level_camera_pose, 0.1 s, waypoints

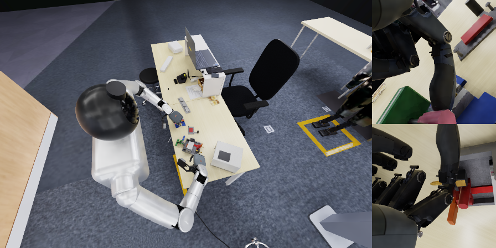R 34 1010 334, -34 94 2, 6 0 100, 38, tips 22 90 51, 6 152 133, -22 87 78, -43 102 82, -63 120 75. L -87 1052 714, 16 96 24, -77 -3 64, 10, tips 21 -61 64, 13 -124 130, -18 -101 59, -38 -117 63, -56 -130 67. Camera 1081, 0 83 56, 100 0 0
R509753334466594502506500600038t500500500i500500500m500500500r500500500l500500500 L478763429516596524423497564010t500500500i500500500m500500500r500500500l500500500

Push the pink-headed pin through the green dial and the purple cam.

R508753334467594502507500600040t500501499i500499500 L479763429516596524423497563000
